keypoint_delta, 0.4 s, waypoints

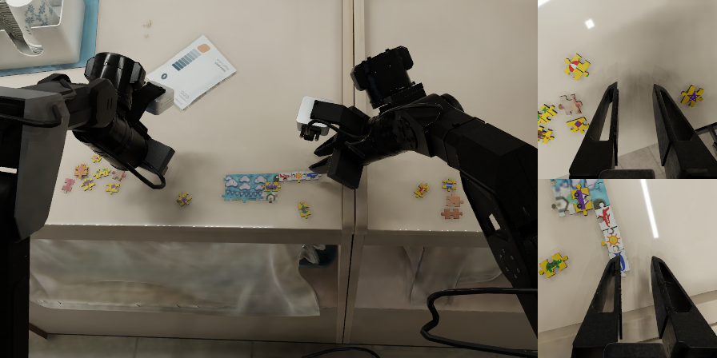R 5 830 440, -62 76 18, 28 -1 96, 20. L -242 828 440, 11 98 16, 87 -2 -49, 24. Camera 862, -8 89 44, 100 8 0

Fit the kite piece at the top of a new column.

R497507496501501504498501496 L448503481485499524483499493
